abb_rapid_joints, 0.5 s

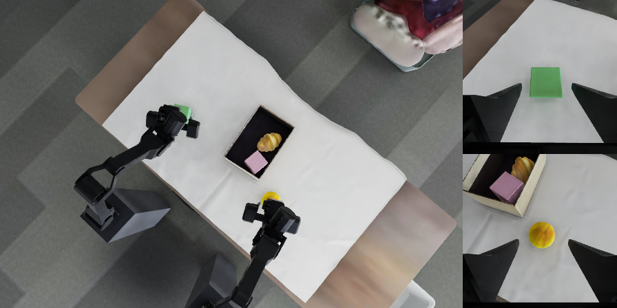R joints 8 106 62 -18 -10 -17, 413 -164 104, 43 23 -87, 46 -89 0, 84. L joints 1 110 55 -1 -17 -24, 431 306 78, 54 30 -79, 49 -87 1, 85. Camera 347 -40 1464, 8 8 -99, 68 -74 0
T_ROB_R: MoveAbsJ [7.7,105.8,61.9,-18.1,-9.6,-17.1], vmax, fine, tool0;
T_ROB_R: g_MoveTo 84.2;
T_ROB_L: MoveAbsJ [1.0,109.5,55.5,-1.4,-16.6,-23.5], vmax, fine, tool0;
T_ROB_L: g_MoveTo 85.3;

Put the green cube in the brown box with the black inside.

T_ROB_R: g_MoveTo 85.1;
T_ROB_L: MoveAbsJ [2.6,117.2,57.5,4.4,-15.4,-21.8], vmax, fine, tool0;
T_ROB_L: g_MoveTo 44.8;
